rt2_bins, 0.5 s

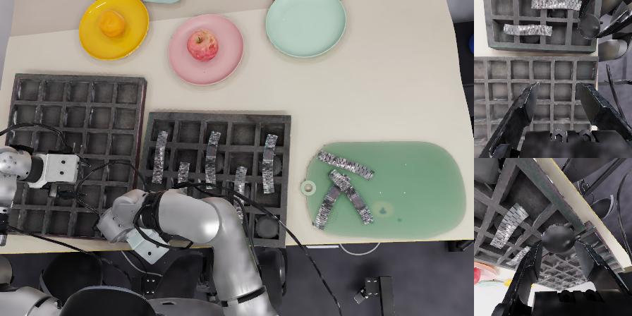R 201 125 73, 12 12 -98, -67 74 1, 48. L 276 242 129, -2 -38 -93, -100 2 1, 58. Camera 147 -203 867, 22 16 -96, 2 -99 -16

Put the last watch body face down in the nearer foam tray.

0 128 128 123 128 128 128 140 129 132 128 133 127 128 74
